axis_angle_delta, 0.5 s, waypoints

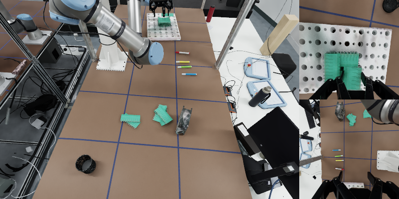R 431 -88 491, 12 5 -99, -99 1 -12, 87. L 464 701 121, 10 8 -99, -10 99 7, 60. Camera 419 -1140 1004, -3 57 -82, 100 7 1

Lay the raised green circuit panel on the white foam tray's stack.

right position: 3.3 -7.5 -17.1; rotation: -0.20 0.08 0.98 23.5; gripper: 8.7
left position: -0.2 0.3 0.0; rotation: 0.11 -0.51 0.85 0.8; gripper: 2.6
